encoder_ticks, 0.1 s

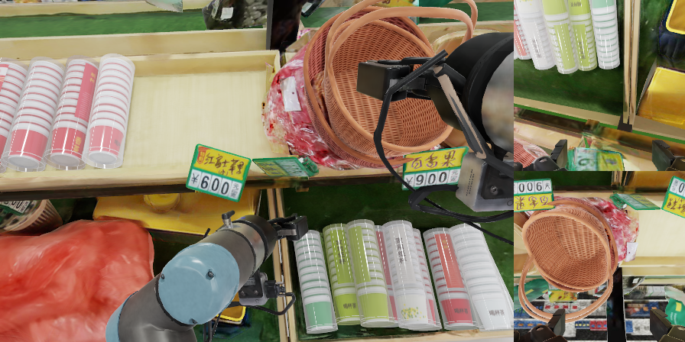R joints 92 -110 63 -101 -92 1, 395 -165 807, 85 0 -53, 0 100 0, 88. L joints 21 -113 109 -123 -64 -59, 396 -25 465, 61 -34 -72, 13 94 -33, 88. Camera 94 21 1046, 59 -3 -81, -6 -100 0
3099,797,2763,902,1000,2063,88,2289,766,3285,654,1322,1374,88

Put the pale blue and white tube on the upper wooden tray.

3099,797,2763,902,1000,2063,88,2274,880,3183,659,1310,1353,88
